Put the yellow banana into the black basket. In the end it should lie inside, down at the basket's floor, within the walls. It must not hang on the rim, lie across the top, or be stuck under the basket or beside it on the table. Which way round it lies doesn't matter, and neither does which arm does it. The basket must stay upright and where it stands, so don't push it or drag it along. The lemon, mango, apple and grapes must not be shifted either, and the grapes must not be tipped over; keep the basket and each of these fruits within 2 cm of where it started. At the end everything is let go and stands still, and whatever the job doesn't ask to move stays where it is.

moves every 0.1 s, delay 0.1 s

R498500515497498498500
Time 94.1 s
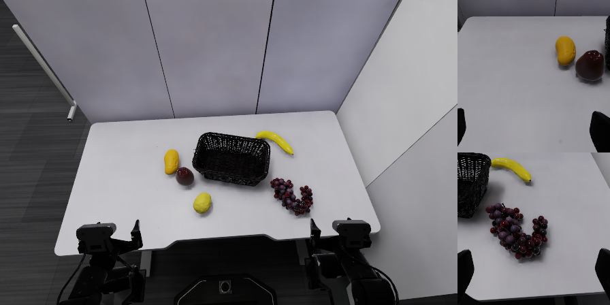C557 R574677306498551586600501502100 L423676304490551585599505509100

R497500530494497497500
R497500531495496497500
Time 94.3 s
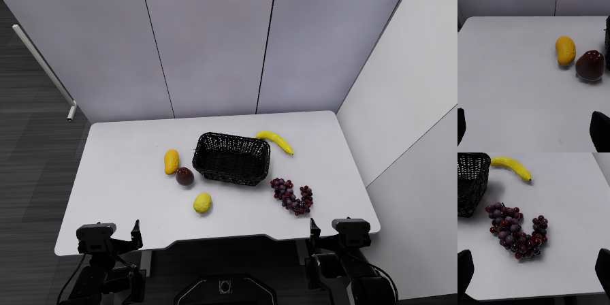C557 R574677308498553585600500503100 L423676304490551585599505509100

R496500535495496497495
R495501539494495496495
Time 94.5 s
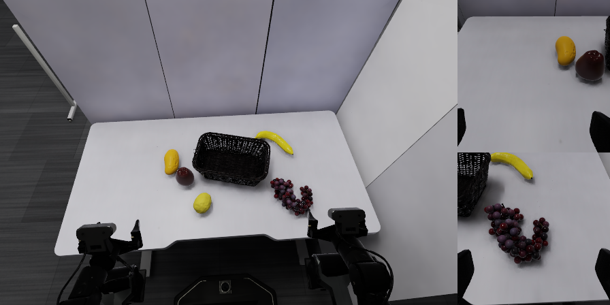C557 R573677313497557582600498505099 L423676304490551585599505509100

R495502544493494495500
R497500535496496497500
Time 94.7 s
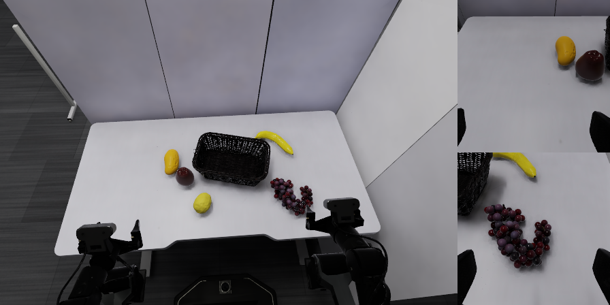C557 R572678319496561579600496508096 L423676304490551585599505509100

R497499536497496497495
R496500539496495497495
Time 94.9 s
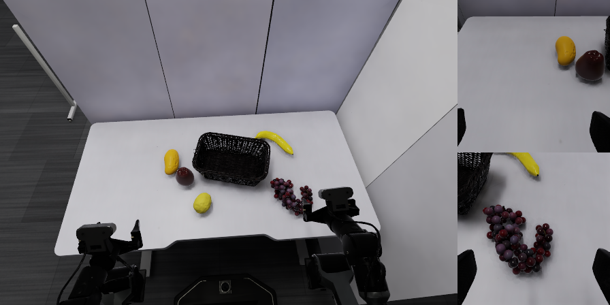C557 R571679325495564577599494511094 L423676304490551585599505509100

R496501545495494496500
R497499536497495497500
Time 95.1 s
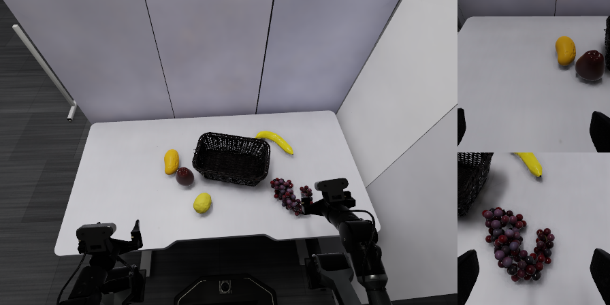C557 R570680331494567574599492515091 L423676304490551585599505509100

R497501536497495497494
R497503539495495497494
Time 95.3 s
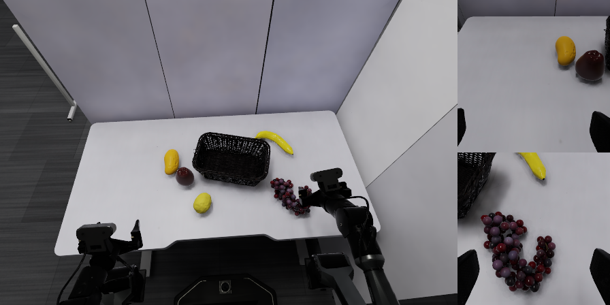C557 R569681336493570571598491518090 L423676304490551585599505509100

R496505545494494497500
R497503536496496498500
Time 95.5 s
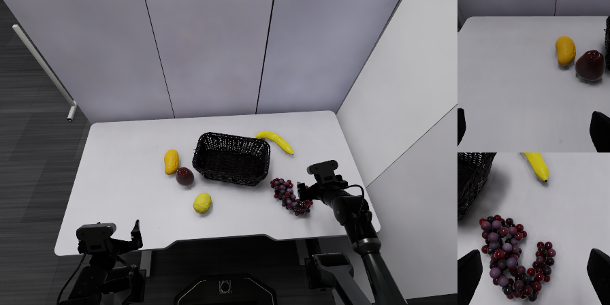C557 R569682342493573568597490522086 L423676304490551585599505509100

R497504536497495498493
R497507538495495498493
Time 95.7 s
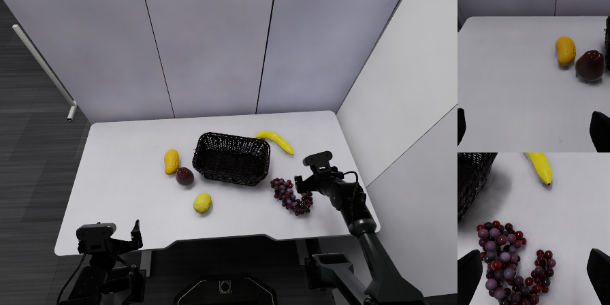C557 R568684348492576565596489525084 L423676304490551585599505509100

R496507544495493497500
R498505535496495498500
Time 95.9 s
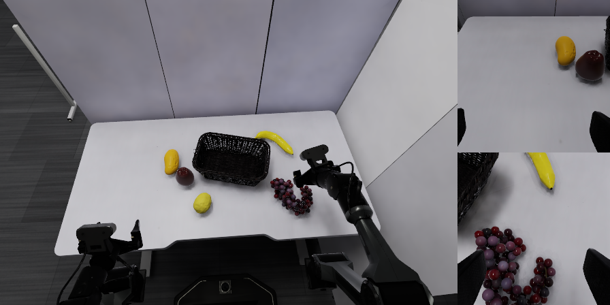C557 R567685354491578562595489529079 L423676304490551585599505509100

R498507535496495498495
R498508538496494498495
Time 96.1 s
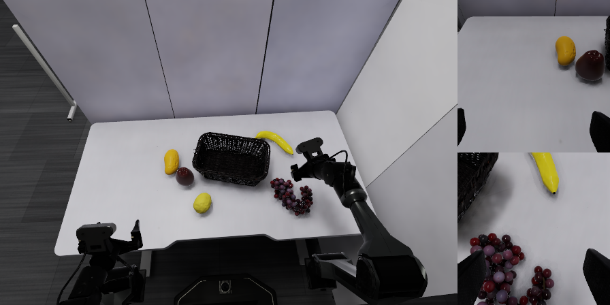C557 R566687359490581558594488532078 L423676304490551585599505509100

R497512543494494498500
R498509532495495498500
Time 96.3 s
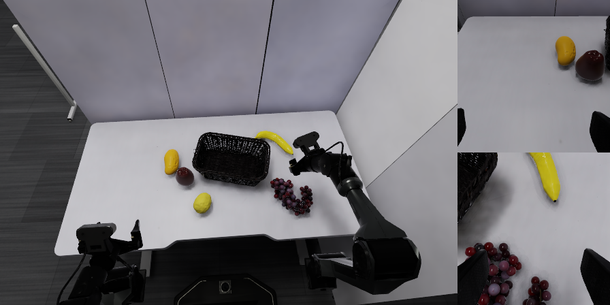C557 R565689366489582556593488536075 L423676304490551585599505509100

R498511531495495499500
R498513533494494499500
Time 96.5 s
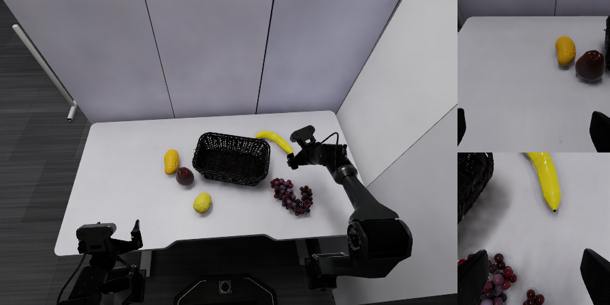C557 R564691371488584553591488539075 L423676304490551585599505509100

R497515539492493498500
R499512530494495499500
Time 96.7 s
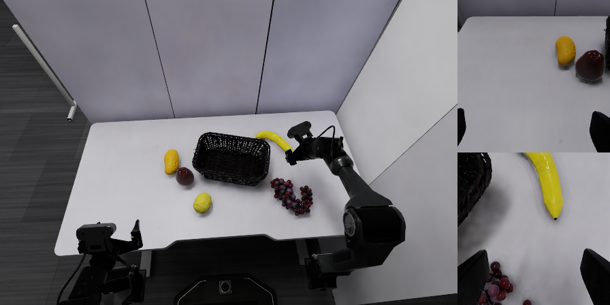C557 R563693377487586550590489543075 L423676304490551585599505509100

R499513529494494499495
R498515532493493499495
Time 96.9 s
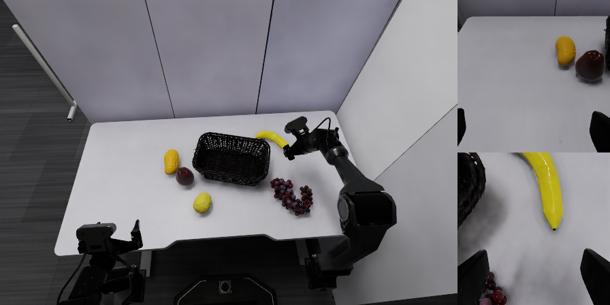C557 R563696383487588546588489546074 L423676304490551585599505509100

R498518538492492499500
R499515528494495499500
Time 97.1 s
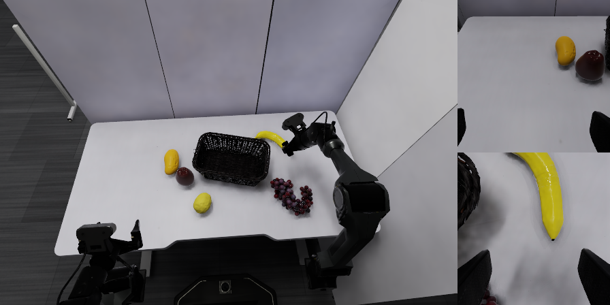C557 R562698388485589543586490550071 L423676304490551585599505509100

R499516527494495499500
R499517530493494500500
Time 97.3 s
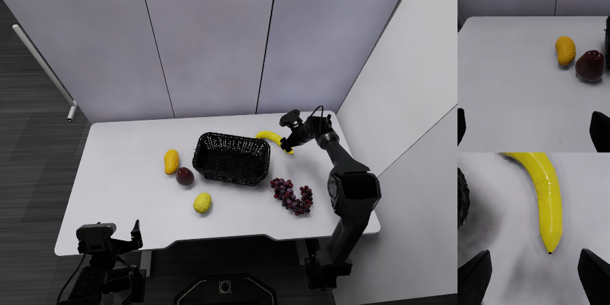C557 R561701393485591539584491553070 L423676304490551585599505509100

R498519534493492499500
R499516526494494500500
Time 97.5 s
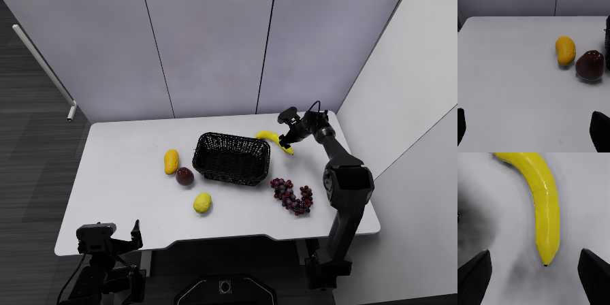C557 R560704399484592535582492557070 L423676304490551585599505509100

R500515521494495500500
R500513518495496500500
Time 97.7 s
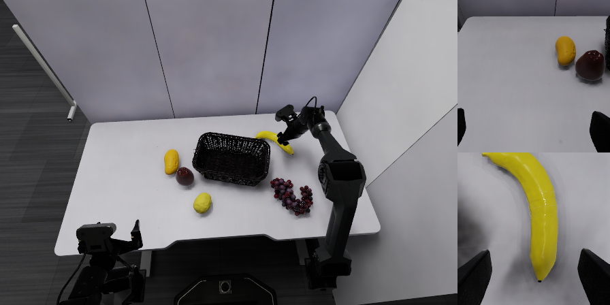C557 R560707404483593532580494560070 L423676304490551585599505509100

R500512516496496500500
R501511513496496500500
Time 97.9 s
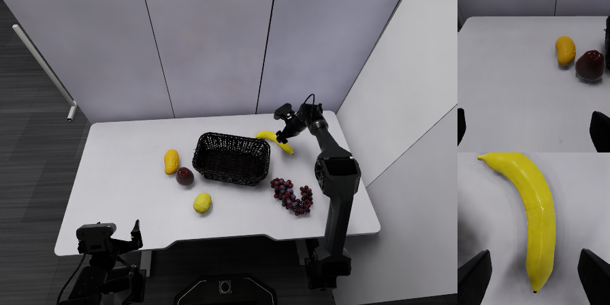C557 R559709407483594529578495562070 L423676304490551585599505509100

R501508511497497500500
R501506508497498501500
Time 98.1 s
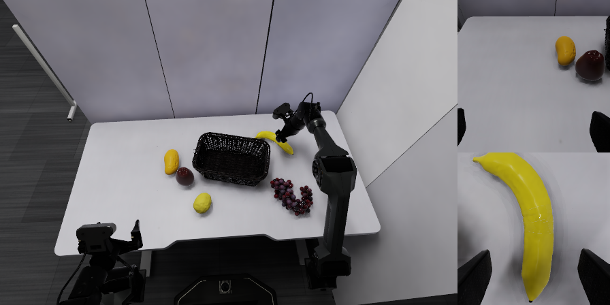C557 R559711409483595527577496564070 L423676304490551585599505509100

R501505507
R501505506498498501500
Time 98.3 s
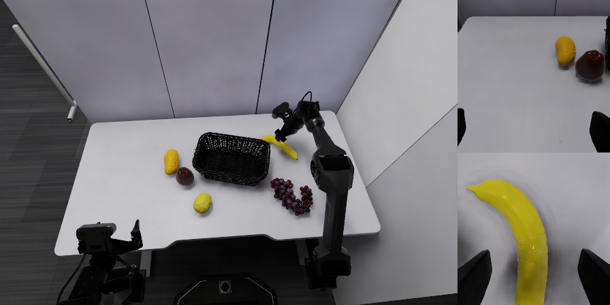C557 R559713410482595526576497565070 L423676304490551585599505509100

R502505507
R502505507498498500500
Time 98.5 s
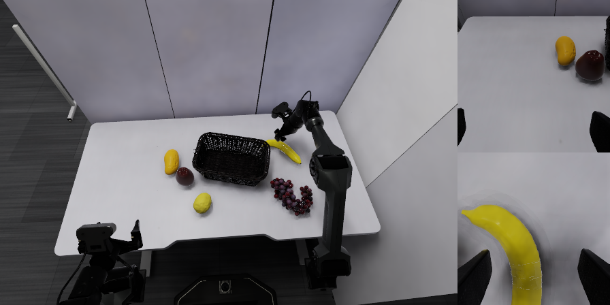C557 R558714412482595525576497565070 L423676304490551585599505509100

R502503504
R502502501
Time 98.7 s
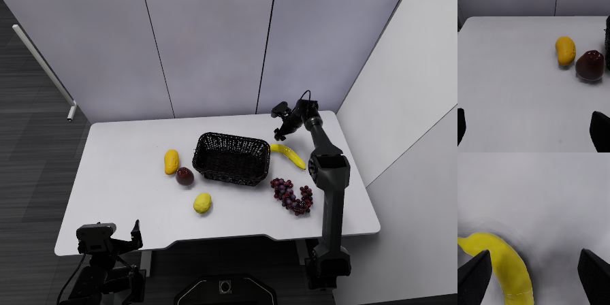C557 R558714413482595524575498566070 L423676304490551585599505509100

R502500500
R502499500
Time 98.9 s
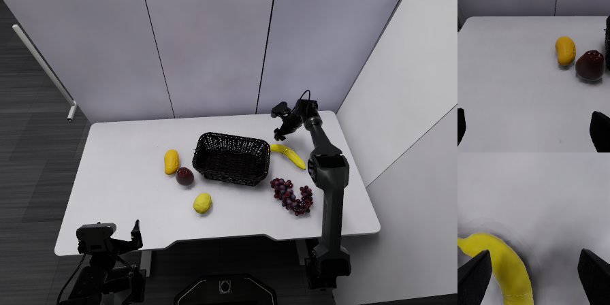C557 R558715413482595523575498566070 L423676304490551585599505509100

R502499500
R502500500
